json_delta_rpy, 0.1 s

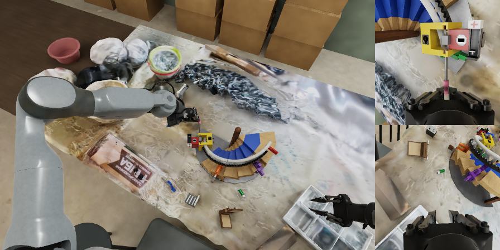R 470 -343 170, 11 54 -84, 86 37 35, 28. L 657 159 95, 45 -34 -82, -38 76 -53, 10. Camera 135 -39 949, 47 23 -85, 44 -90 0

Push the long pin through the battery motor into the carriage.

{"right": {"grip": 0.32}, "left": {"position": {"x": -3.1, "y": -1.6, "z": 0.0}, "grip": 0.00}}
